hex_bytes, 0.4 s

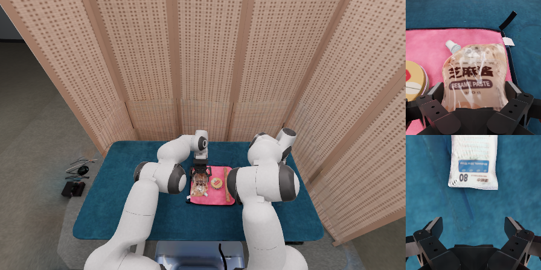R 445 977 640, -1 100 0, -96 -1 27, 85. L 9 1077 594, -1 71 -71, -100 0 1, 85. Camera 1098, 2 73 68, 100 -2 0

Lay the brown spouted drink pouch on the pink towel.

80080080080080080000A83A8007C8800800800000
